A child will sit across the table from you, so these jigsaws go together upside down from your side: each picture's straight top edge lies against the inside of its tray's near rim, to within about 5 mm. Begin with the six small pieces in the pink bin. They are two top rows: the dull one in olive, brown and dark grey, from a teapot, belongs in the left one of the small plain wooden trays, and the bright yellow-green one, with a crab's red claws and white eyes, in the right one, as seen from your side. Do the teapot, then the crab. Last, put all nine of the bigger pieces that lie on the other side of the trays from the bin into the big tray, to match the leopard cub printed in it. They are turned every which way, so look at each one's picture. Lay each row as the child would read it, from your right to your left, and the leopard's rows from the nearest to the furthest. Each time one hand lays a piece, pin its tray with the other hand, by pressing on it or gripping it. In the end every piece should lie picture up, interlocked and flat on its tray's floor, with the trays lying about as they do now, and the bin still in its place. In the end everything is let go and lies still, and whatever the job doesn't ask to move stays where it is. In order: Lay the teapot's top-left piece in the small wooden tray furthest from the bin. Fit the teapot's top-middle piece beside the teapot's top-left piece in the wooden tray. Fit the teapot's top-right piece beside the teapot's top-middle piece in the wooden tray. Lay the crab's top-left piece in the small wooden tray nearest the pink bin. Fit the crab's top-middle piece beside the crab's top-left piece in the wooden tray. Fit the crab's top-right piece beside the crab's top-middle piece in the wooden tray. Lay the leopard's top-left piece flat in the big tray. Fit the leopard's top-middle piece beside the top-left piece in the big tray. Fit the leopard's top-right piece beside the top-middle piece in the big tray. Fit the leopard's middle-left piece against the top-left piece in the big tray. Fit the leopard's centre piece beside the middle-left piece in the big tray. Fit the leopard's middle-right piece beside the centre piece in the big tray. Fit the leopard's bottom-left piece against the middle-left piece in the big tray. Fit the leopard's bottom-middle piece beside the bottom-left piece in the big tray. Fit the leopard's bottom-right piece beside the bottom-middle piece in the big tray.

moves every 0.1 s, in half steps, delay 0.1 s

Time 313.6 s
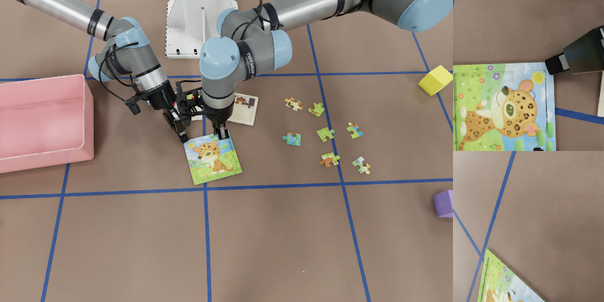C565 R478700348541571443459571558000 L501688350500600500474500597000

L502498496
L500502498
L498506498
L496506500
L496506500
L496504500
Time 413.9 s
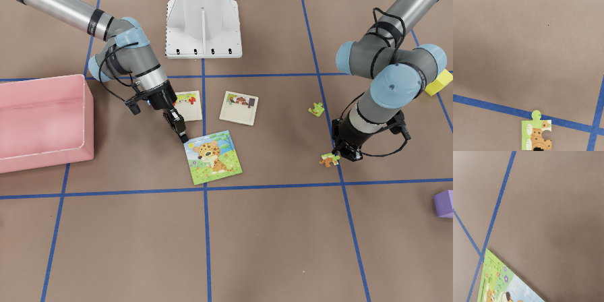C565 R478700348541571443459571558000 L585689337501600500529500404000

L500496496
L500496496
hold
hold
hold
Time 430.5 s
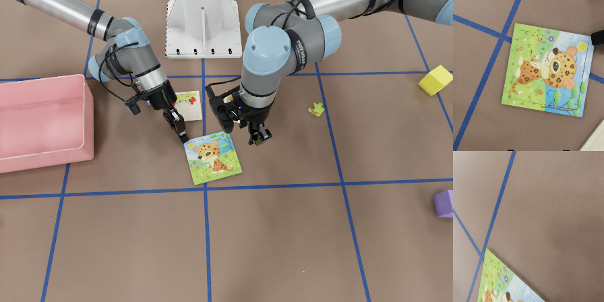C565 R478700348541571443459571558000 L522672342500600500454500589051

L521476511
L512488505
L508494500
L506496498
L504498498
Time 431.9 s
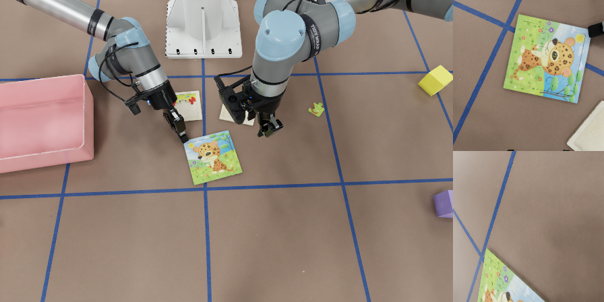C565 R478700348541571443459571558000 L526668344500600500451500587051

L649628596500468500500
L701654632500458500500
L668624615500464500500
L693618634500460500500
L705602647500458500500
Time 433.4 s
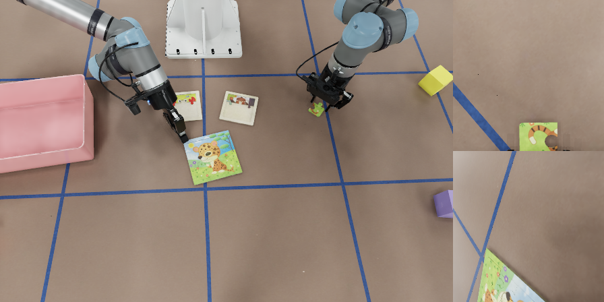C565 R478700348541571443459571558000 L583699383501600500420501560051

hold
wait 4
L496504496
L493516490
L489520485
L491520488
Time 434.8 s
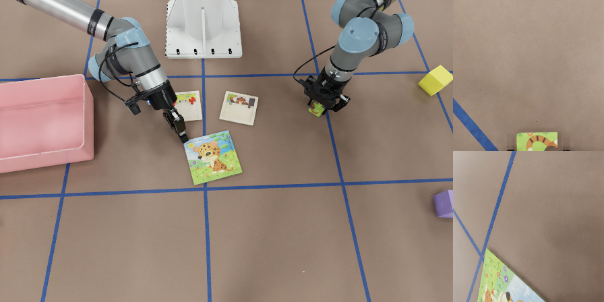C565 R478700348541571443459571558000 L582702382500600500420501560051

hold
hold
L500500500
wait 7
L500500500500500500460
L500500500500500500460
L500500500500500500460
hold
L500500500500500500462
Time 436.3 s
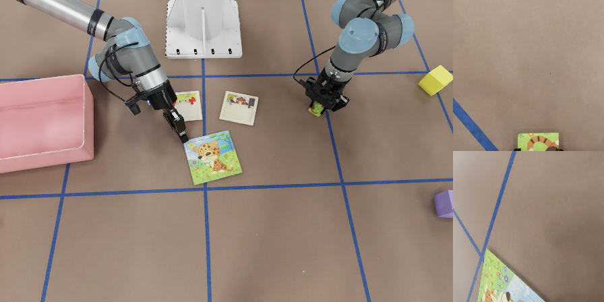C565 R478700348541571443459571558000 L582702381501600500420501560038

L500500500500500500462
L500500500500500500462
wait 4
L488490491500496500490
L456464468500488500490
L415424440500476500490
L378380414500466500490
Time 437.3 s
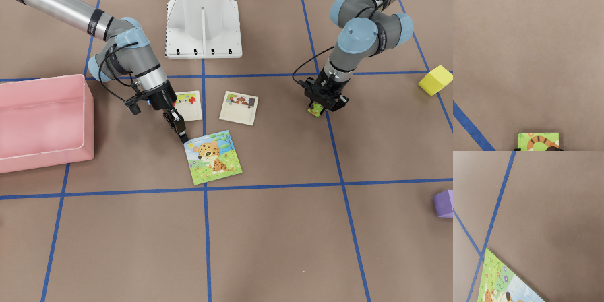C565 R478700348541571443459571558000 L580701380501600500419501559038

L359346401500458500490
L363336405500458500490
L390356422500464500490
L425396448500474500490
L458434468500484500490
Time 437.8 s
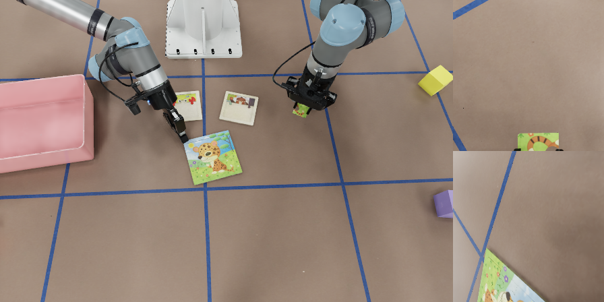C565 R478700348541571443459571558000 L561681368501600500409501542038

L479464483500492500490
L490482491
L496490494
L498494496
L500496498
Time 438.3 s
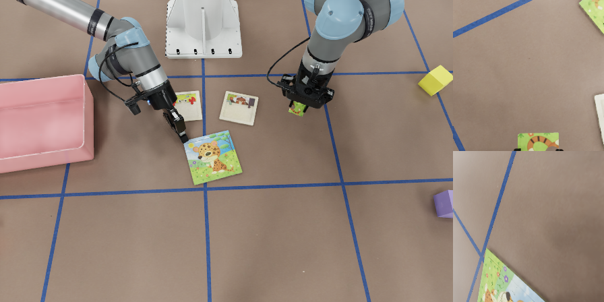C565 R478700348541571443459571558000 L557675365501600500407501538038

hold
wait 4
L494508494500496500490
L473524477500488500490
L444546451500476500490
L410570423500462500490
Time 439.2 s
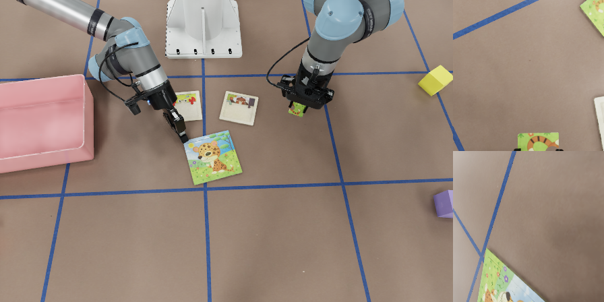C565 R478700348541571443459571558000 L556675364501600500407501536038

L375588399500448500490
L346600382500436500490
L324600375500430500490
L312592374500426500490
L310578382500426500490
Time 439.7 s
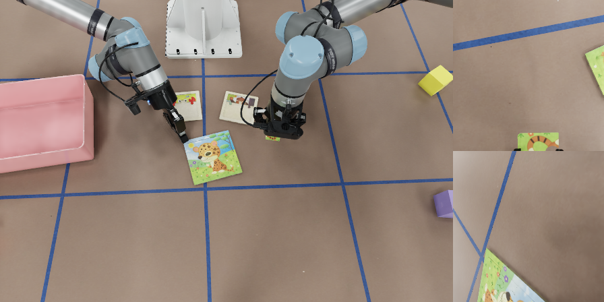C565 R478700348541571443459571558000 L538688348501600500400501509038

L323562395500432500490
L346546414500442500490
L383532438500456500490
L422518462500472500490
L453510480500484500490
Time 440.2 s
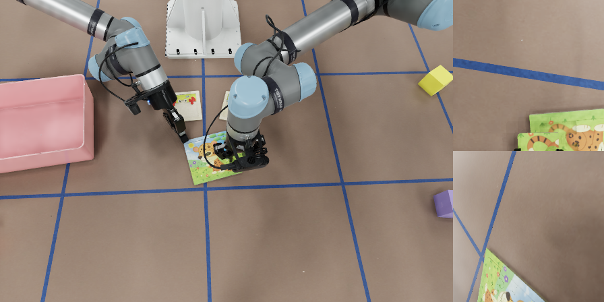C565 R478700348541571443459571558000 L514697333501600500403501476038

L474506491500492500490
L486504497
L490502501
L494502502
L496500502
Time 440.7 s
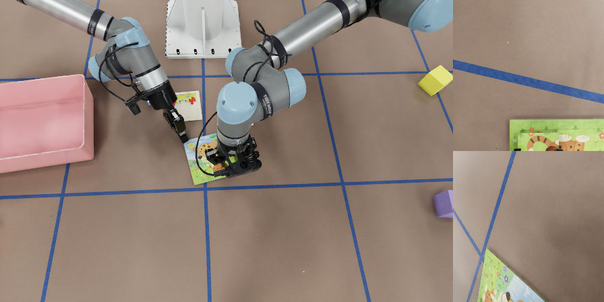C565 R478700348541571443459571558000 L510698331501600500404501471038

L500500502
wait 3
L502504500
L504516500
L502522500
L502520500
L502516500
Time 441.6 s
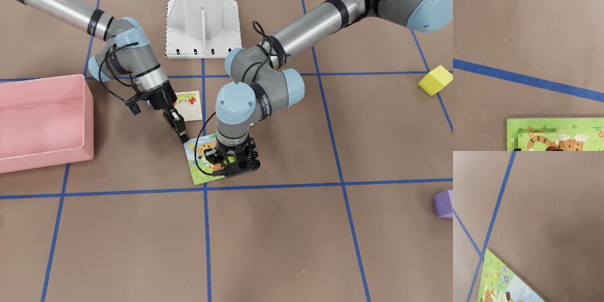C565 R478700348541571443459571558000 L509699331500600500404500471038

L500508500
L500504500
hold
hold
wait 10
L500500500500500500514
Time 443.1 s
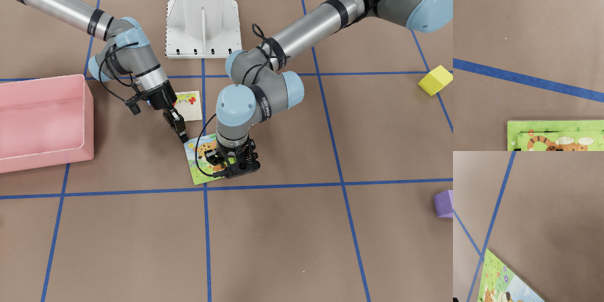C565 R478700348541571443459571558000 L510701332501600500404501471038

L500500500500500500513
L500500500500500500513
L500500500500500500513
L500500500500500500512
hold
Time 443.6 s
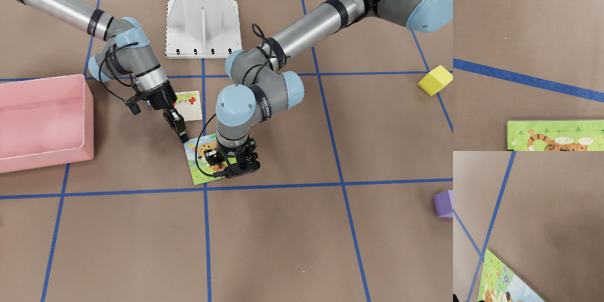C565 R478700348541571443459571558000 L510701332501600500404501471052

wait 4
L500472500
L498418500
L500390500
L504404498
L508432498
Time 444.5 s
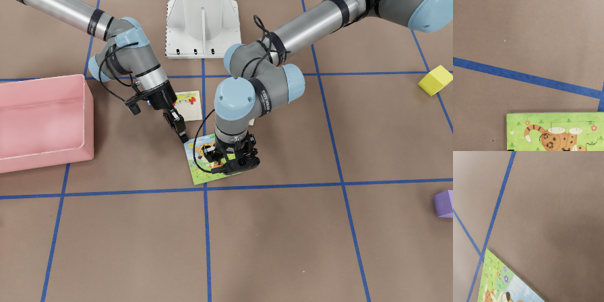C565 R478700348541571443459571558000 L509694332500600500404500471051

L506460498
L506480498
L506490496
L506496496
L506498496
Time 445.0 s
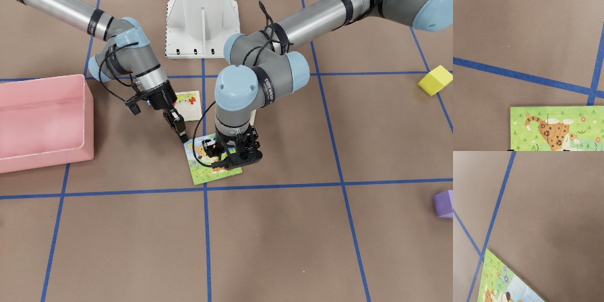C565 R478700348541571443459571558000 L509687332500600500404500471051

L504500498
hold
hold
hold
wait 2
R498490500 L500492500500500500536
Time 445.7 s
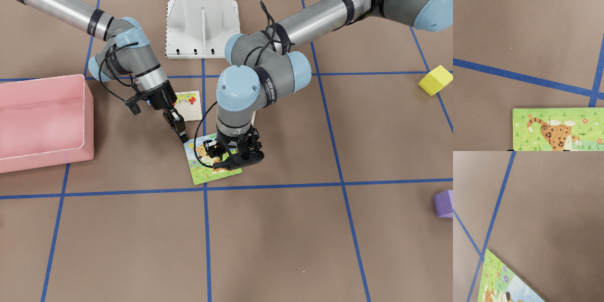C565 R478700348541571443459571558000 L510687332501600500404501471051

R498478500 L500482502500500500536
R498476500 L500480502500500500536
R498464500500500500540 L504472504500500500536
R498456498500500500540 L508470506500500500522
R498452498500500500540 L510466507500500500506
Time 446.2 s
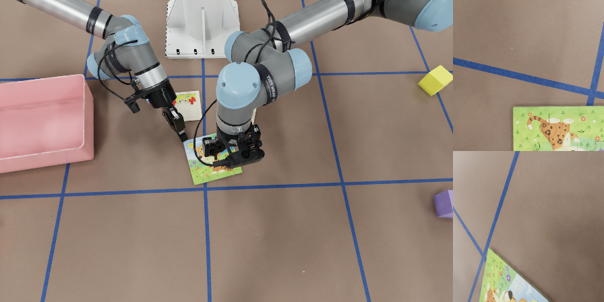C565 R477698349541571443459570558001 L510685332501600500404501471084

R498448498500500500540 L512464509
R498452498500500498540 L512466509
R498452498498500498540 L515466511
R496452498498500498540 L517464515
R496450498498500500540 L521464517
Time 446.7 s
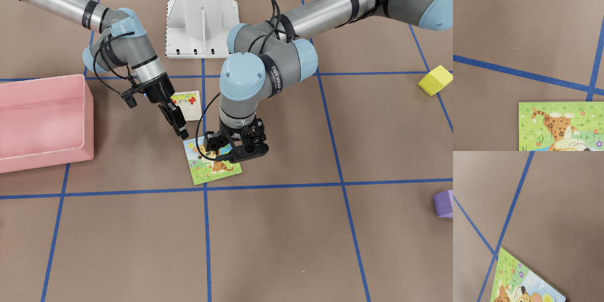C565 R477691349541571443459570558044 L511680333501600500404501471087

R494448498498500500540 L523462519
R494452498500500500529 L523464517
R494452498500500500515 L523466519
R494454498500500500507 L525468521
R494454498 L527468523
